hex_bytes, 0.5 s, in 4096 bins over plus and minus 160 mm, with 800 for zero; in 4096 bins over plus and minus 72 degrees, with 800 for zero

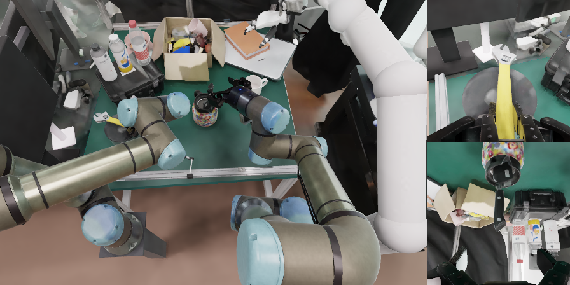R 19 729 606, -50 44 75, -82 3 -57, 88. L -309 834 508, -67 71 22, 30 -1 95, 24. Camera 1054, 0 89 46, 100 0 0

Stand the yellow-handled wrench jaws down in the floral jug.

80080080080080080000FB6080949C800800800FFF
